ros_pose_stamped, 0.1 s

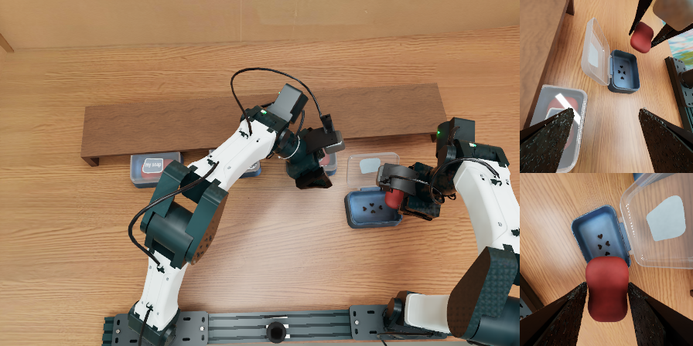R 249 -288 95, 3 14 -99, 94 -33 -1, 50. L 329 -113 96, -20 -70 -68, -95 -4 32, 82. Camera 20 36 903, 35 -1 -94, -3 -100 -1
right_pose: {position: {x: 0.2494, y: -0.2875, z: 0.0954}, orientation: {x: -0.813, y: -0.578, z: -0.053, w: 0.047}}
right_gripper: {position: 0.0499}
left_pose: {position: {x: 0.3286, y: -0.1127, z: 0.0965}, orientation: {x: 0.704, y: -0.588, z: 0.162, w: 0.364}}
left_gripper: {position: 0.0816}

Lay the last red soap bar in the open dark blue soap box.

right_pose: {position: {x: 0.2543, y: -0.2499, z: 0.0738}, orientation: {x: -0.685, y: -0.722, z: -0.060, w: 0.077}}
right_gripper: {position: 0.0454}
left_pose: {position: {x: 0.3286, y: -0.1128, z: 0.0966}, orientation: {x: 0.704, y: -0.589, z: 0.161, w: 0.363}}
left_gripper: {position: 0.0811}
